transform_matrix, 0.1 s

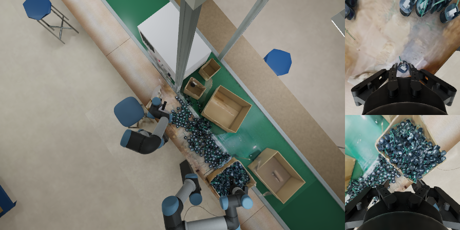R 320 -312 320, 0 -2 -100, -67 -74 1, 85. L 211 613 38, -1 0 -100, -82 -57 1, 33. Camera 222 382 1510, 3 4 -100, 82 -57 0
right matrix: 0.745 -0.667 -0.002 0.320 -0.667 -0.745 -0.015 -0.312 0.009 0.013 -1.000 0.320; gripper: 0.085
left matrix: 0.573 -0.819 -0.007 0.211 -0.819 -0.573 -0.005 0.613 0.000 0.008 -1.000 0.038; gripper: 0.033

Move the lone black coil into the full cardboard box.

right matrix: 0.745 -0.667 -0.001 0.288 -0.667 -0.745 -0.016 -0.293 0.010 0.012 -1.000 0.373
left matrix: 0.561 -0.828 -0.001 0.214 -0.828 -0.561 -0.001 0.603 0.000 0.001 -1.000 0.096; gripper: 0.000
